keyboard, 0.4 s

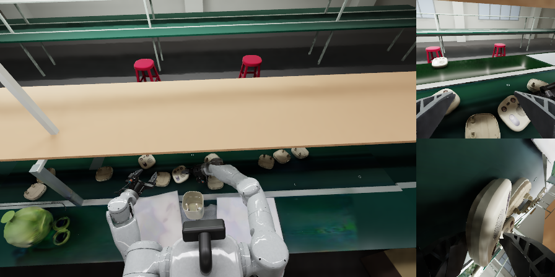R -174 1094 668, -85 50 18, -52 -73 -44, 41. L -345 903 545, 23 29 93, 97 -2 -23, 79. Camera 1142, -1 75 66, 100 2 0

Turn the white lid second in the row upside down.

R> a9 r15 s1 x36
